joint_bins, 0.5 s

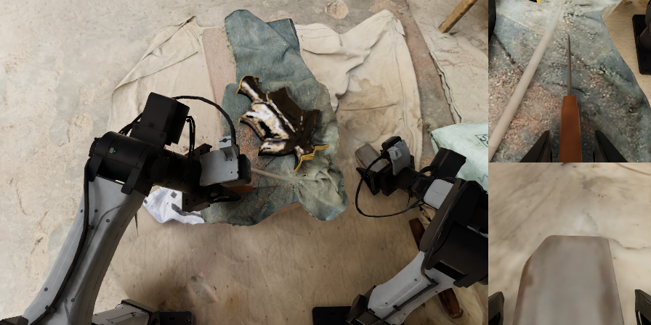R joints -33 113 50 0 -51 -54, 383 -329 17, 67 49 -56, 57 -82 -3, 84. L joints -21 83 91 -79 41 59, 231 29 285, 0 -70 -72, -100 -3 4, 29. Camera 21 8 903, 39 0 -92, -3 -100 -1

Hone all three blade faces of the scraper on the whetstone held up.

115 102 135 80 122 110 217 149 115 137 124 149 148 79
